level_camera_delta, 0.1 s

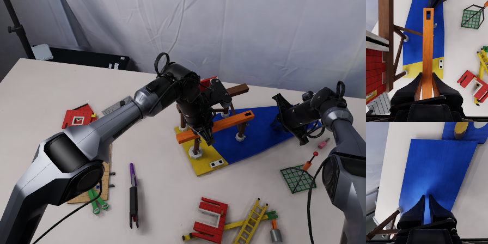R 296 709 535, -27 89 37, 48 45 -75, 8. L 55 608 446, 27 95 15, 38 3 -92, 22. Camera 734, 0 79 61, 100 0 0

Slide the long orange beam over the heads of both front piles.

R514475500499501497499 L506501498499499499478
